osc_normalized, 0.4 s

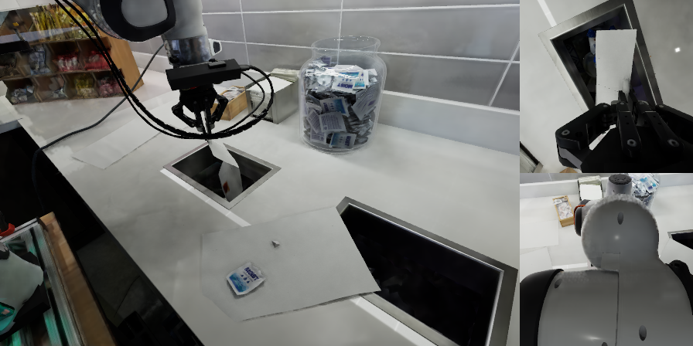R 497 -65 111, -3 0 -100, -93 36 3, 8. Camera 224 -575 404, 51 61 -61, 71 -70 -11

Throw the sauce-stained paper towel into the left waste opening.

[-0.001, -0.001, -0.089, 0.002, 0.002, -0.002, 0.99]
